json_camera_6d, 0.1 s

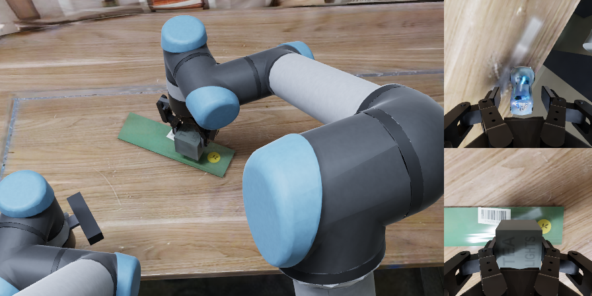R -64 -26 1152, 0 57 82, 91 34 -24, 51. L -288 229 1038, 0 57 82, 52 70 -48, 56. Camera 1009, 0 -57 -82
{"right": {"position": [-0.064, -0.026, 1.152], "rotation": [0.418, -0.747, 0.517, 0.909, 0.344, -0.237], "gripper": 0.051}, "left": {"position": [-0.288, 0.229, 1.038], "rotation": [0.851, -0.433, 0.297, 0.525, 0.700, -0.484], "gripper": 0.056}}

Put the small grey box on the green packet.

{"right": {"position": [-0.075, -0.021, 1.178], "rotation": [0.394, -0.756, 0.523, 0.919, 0.324, -0.224], "gripper": 0.011}, "left": {"position": [-0.288, 0.229, 1.038], "rotation": [0.851, -0.433, 0.297, 0.525, 0.700, -0.484], "gripper": 0.056}}
